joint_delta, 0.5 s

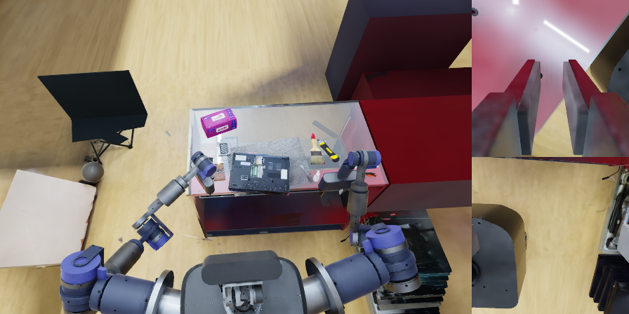R joints 118 -70 -68 -106 14 139 -5, 408 -461 101, -1 1 -100, 3 -100 -1, 90. L joints 40 94 -52 -65 -28 106 6, 524 136 18, 0 0 -100, -87 -50 0, 13. Camera -119 6 1342, 53 -2 -85, -8 -100 -2

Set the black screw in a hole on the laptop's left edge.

R497501503500501497499500 L499495497492497508501499
